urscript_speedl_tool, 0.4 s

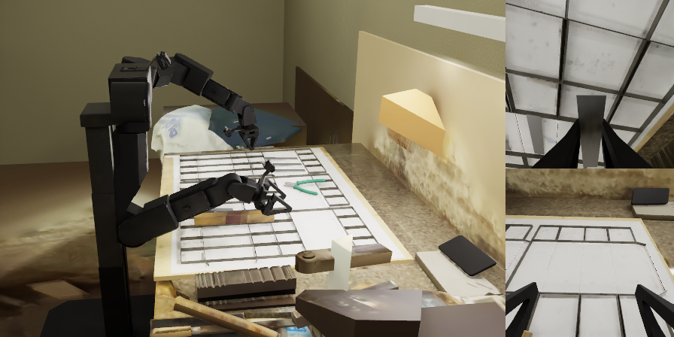R 97 673 1546, 92 37 10, 12 -2 -99, 100. L -8 723 2243, 14 99 3, -33 2 94, 21. Camera 781, 0 34 94, 100 0 0

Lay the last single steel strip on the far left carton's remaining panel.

speedl(in_tool([0.000, 0.000, 0.000, 0.00, 0.00, 0.00]), a=5) # right
rq_move(1) # right
speedl(in_tool([-0.119, 0.051, 0.045, 0.05, 0.02, 0.39]), a=5) # left
rq_move(255) # left
